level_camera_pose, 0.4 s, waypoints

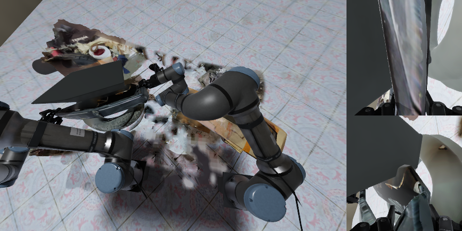R -278 688 497, -90 43 -9, 36 85 38, 51. L -812 698 340, 23 37 90, -10 93 -35, 41. Camera 1017, -7 92 38, 100 7 0
R430672374410543491536585538051 L297675335523537590490593465041

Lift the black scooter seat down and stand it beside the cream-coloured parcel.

R436669368409542498538585536011 L300673340530536589487593467000
